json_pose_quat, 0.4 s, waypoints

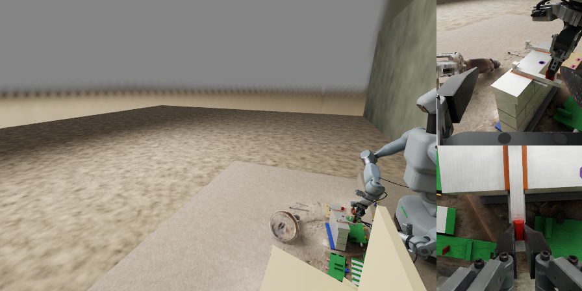R 338 118 225, 25 4 -97, 16 -99 0, 10. L 289 285 341, 69 -71 -16, -72 -69 -6, 81. Camera 602 1836 1219, 44 -86 -28, -89 -45 0
{"right": {"position": [0.338, 0.118, 0.225], "rotation": [0.010, -0.989, -0.079, -0.125], "gripper": 0.010}, "left": {"position": [0.289, 0.285, 0.341], "rotation": [0.235, 0.693, -0.315, 0.604], "gripper": 0.081}}

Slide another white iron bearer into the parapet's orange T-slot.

{"right": {"position": [0.358, 0.122, 0.227], "rotation": [0.011, -0.989, -0.078, -0.127], "gripper": 0.000}, "left": {"gripper": 0.080}}
